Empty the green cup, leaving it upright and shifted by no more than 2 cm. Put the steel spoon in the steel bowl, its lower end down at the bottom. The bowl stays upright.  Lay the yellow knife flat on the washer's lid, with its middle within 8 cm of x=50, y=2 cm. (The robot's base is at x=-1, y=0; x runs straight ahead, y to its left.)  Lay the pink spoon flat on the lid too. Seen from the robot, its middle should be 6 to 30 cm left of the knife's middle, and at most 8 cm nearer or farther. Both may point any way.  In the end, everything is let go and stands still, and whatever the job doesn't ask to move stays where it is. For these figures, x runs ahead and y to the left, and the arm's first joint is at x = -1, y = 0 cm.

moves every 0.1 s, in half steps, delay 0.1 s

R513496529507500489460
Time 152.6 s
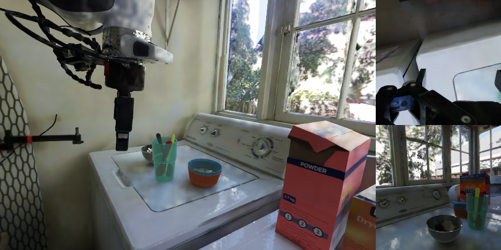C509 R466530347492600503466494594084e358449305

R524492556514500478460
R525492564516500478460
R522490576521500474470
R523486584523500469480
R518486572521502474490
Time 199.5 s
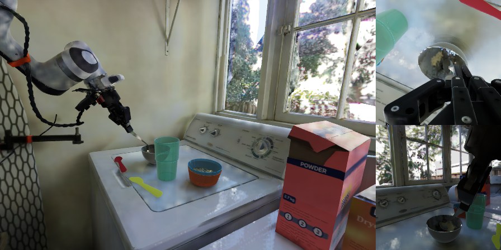C509 R446541433551585512431532565002e371446320

R506532499
R506518497
R504506498502502500522
R504502496502502500522
R504500496502502500520
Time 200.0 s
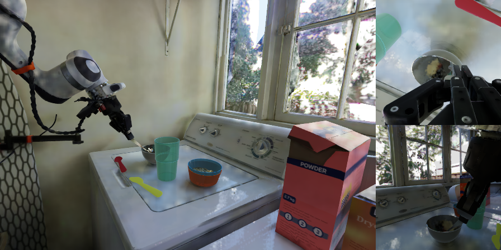C509 R446546433550586512430532564008e374446323

R504500496502502500510
R503500494
R503500494
R503500494
R500500496
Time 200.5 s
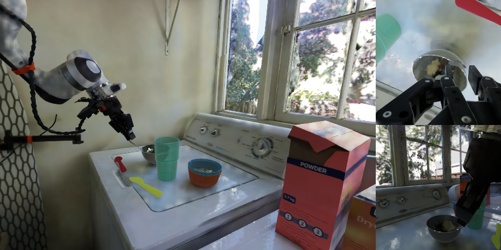C509 R447547433550586512431531565023e374446323

hold
R496498498
R498496498
R500496498
R485476494
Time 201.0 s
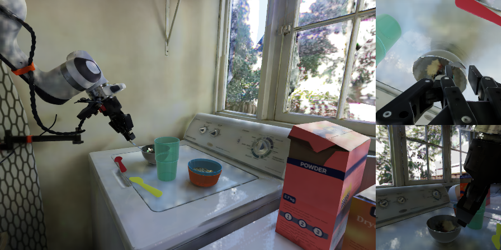C509 R447547433550585512431531565023e373446323

R471458489
R460432484498500500540
R451412479496500502540
R451394477494498503540
R453382479494498503540
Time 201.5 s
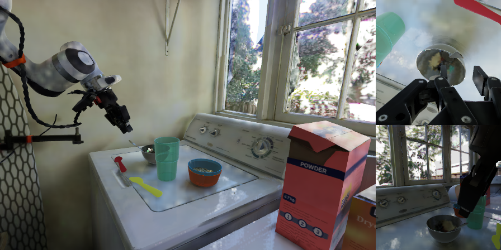C509 R443538432552585513432531566039e368446318

R466412486494498503540
R477448492494498505530
R486484498495498507521
R492502501493498509512
R492508503493498509500
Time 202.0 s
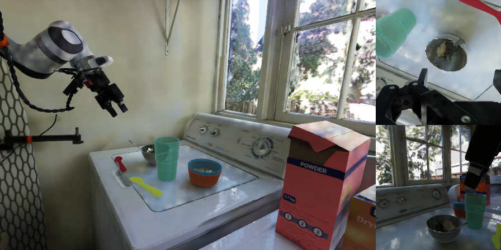C509 R439524430553583514433532567082e362447310

R492506503493498509500
R495504507495498507500
R497500508
R501500508
R502500504
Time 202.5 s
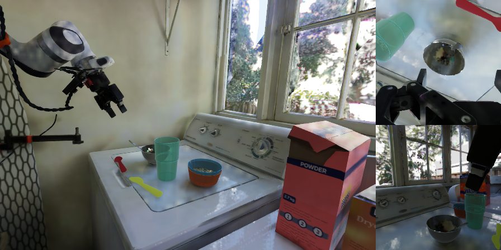C509 R438525430550586512431532565083e363447311

hold
hold
hold
hold
hold
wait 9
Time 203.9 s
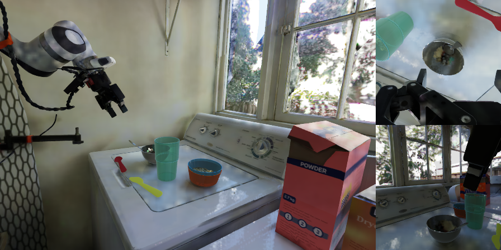C509 R438525430550586512431531565083e364447312

hold
hold
hold
hold
hold
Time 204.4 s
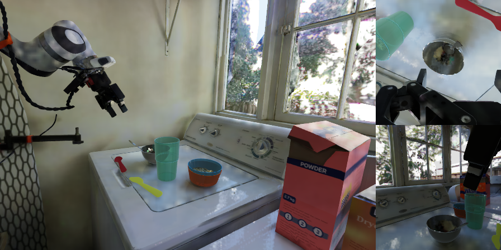C509 R438525430550586512431531565083e364447312

done
